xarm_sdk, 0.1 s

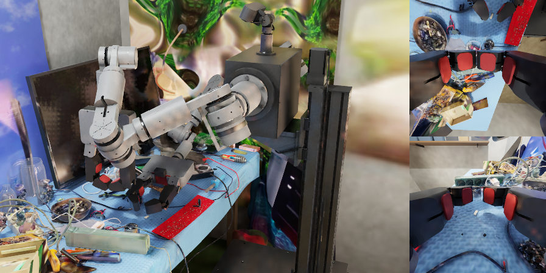R 350 284 50, 2 97 -24, 100 -2 0, 3. L 389 389 149, 0 0 -100, -100 1 0, 0. Camera -420 1593 866, 35 -87 -34, -93 -37 0
right.set_servo_cartesian([350.3, 284.2, 50.2, -179.4, -76.1, 88.1])
right.set_gripper_position(23)
left.set_servo_cartesian([389.1, 389.0, 149.4, -179.9, 0.0, -90.3])
left.set_gripper_position(0)

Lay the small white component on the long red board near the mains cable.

right.set_servo_cartesian([349.1, 273.1, 45.8, -179.0, -75.5, 83.2])
right.set_gripper_position(351)
left.set_servo_cartesian([389.1, 388.9, 149.3, -179.9, 0.0, -90.3])
